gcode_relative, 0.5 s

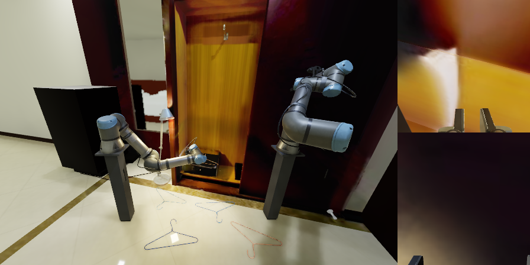R 148 -697 1091, 87 18 -46, 16 -98 -7, 87. L 461 143 389, 78 57 -24, 5 33 94, 17. Camera -946 57 1168, 93 -3 -35, -3 -100 2

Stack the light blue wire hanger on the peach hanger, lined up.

T2 G91 G1 X-37.9 Y-87.3 Z-22.3 A44.4 B14.3 C-26.9 S17.1
